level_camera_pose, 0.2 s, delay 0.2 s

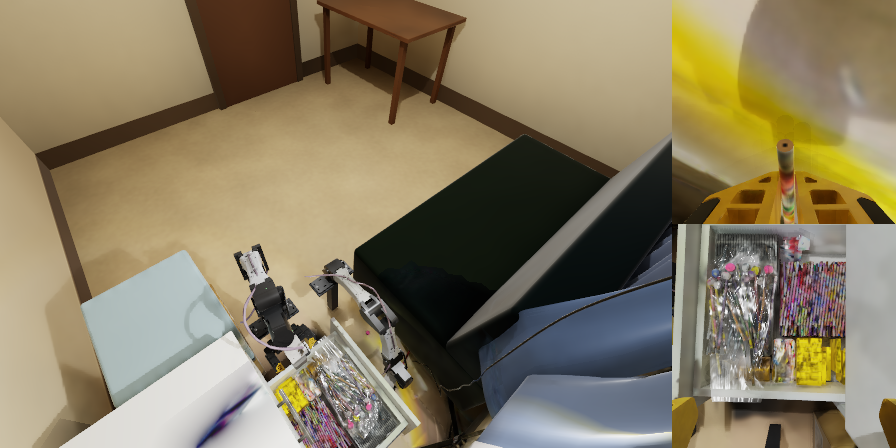R -124 1008 292, 31 88 -37, -77 0 -64, 94. L 297 1599 384, 31 95 3, -82 25 52, 6. Camera 1636, 0 78 63, 100 0 0
R469752323531588463423500436094 L574900346531595503418525552006

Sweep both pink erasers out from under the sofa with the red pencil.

R469752323531587463423500436094 L581901341524597496442517580000
